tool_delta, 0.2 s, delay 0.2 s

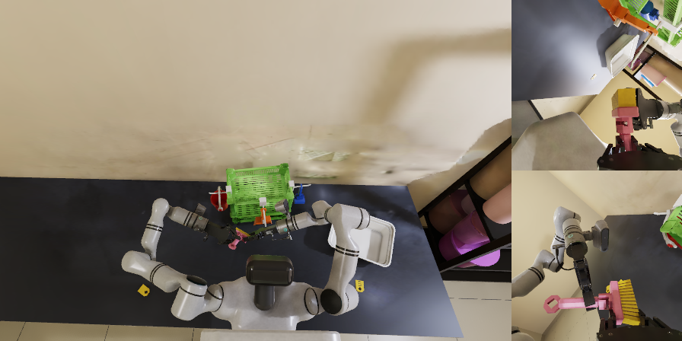R -39 1096 378, -91 39 -15, 23 76 61, 38. L -87 1054 353, 90 32 -30, 43 -66 61, 15. Camera 1422, -1 84 54, 100 1 0

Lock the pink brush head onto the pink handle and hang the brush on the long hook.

R501500500500500500462 L497500499500501500485
